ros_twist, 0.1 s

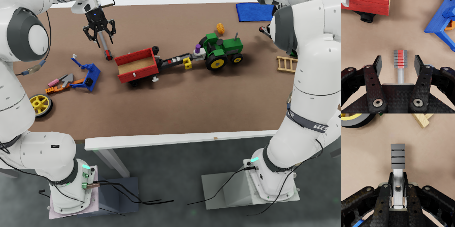R 593 -541 55, -13 -9 -99, -59 81 0, 17. L 550 274 91, -36 -12 -93, -31 95 -1, 58. Camera -235 17 914, 44 -3 -90, -6 -100 0

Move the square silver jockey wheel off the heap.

right_twist: {linear: {x: 0.007, y: 0.003, z: -0.047}, angular: {x: 0.00, y: -0.03, z: 0.02}}
right_gripper: {position: 0.000}
left_twist: {linear: {x: 0.000, y: 0.000, z: 0.000}, angular: {x: 0.00, y: 0.00, z: 0.00}}
left_gripper: {position: 0.058}
